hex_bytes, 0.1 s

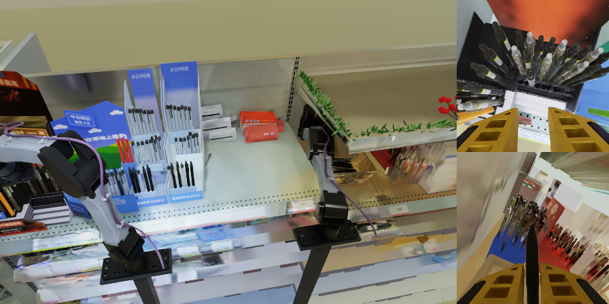R 537 836 1195, 98 0 17, 15 -47 -87, 10. L -640 674 655, -23 83 51, 91 0 41, 22. Camera 1004, 0 66 76, 100 0 0

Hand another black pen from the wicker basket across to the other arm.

84E7FE77281982B889F34800800800800800800C5D
